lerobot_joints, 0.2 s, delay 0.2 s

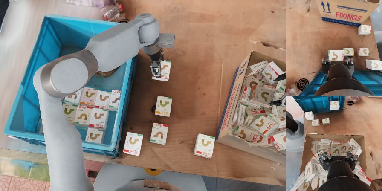R joints -104 -43 35 73 66 6 -66, 495 -434 225, 8 33 -94, 97 -23 0, 102. L joints 132 78 -76 -66 -68 23 57, 579 7 162, -2 -25 -97, -100 6 0, 80. Camera 82 34 1177, 34 4 -94, 11 -99 0
{"right_j1.pos": -103.8, "right_j2.pos": -42.9, "right_j3.pos": 34.6, "right_j4.pos": 73.0, "right_j5.pos": 66.5, "right_j6.pos": 5.9, "right_j7.pos": -66.1, "right_grip.pos": 100, "left_j1.pos": 131.8, "left_j2.pos": 78.1, "left_j3.pos": -75.8, "left_j4.pos": -65.9, "left_j5.pos": -67.7, "left_j6.pos": 23.3, "left_j7.pos": 57.1, "left_grip.pos": 78}

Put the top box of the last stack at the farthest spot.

{"right_j1.pos": -103.8, "right_j2.pos": -42.9, "right_j3.pos": 34.6, "right_j4.pos": 73.0, "right_j5.pos": 66.5, "right_j6.pos": 5.9, "right_j7.pos": -66.1, "right_grip.pos": 100, "left_j1.pos": 139.9, "left_j2.pos": 81.7, "left_j3.pos": -77.2, "left_j4.pos": -60.1, "left_j5.pos": -66.4, "left_j6.pos": 22.7, "left_j7.pos": 54.2, "left_grip.pos": 39}
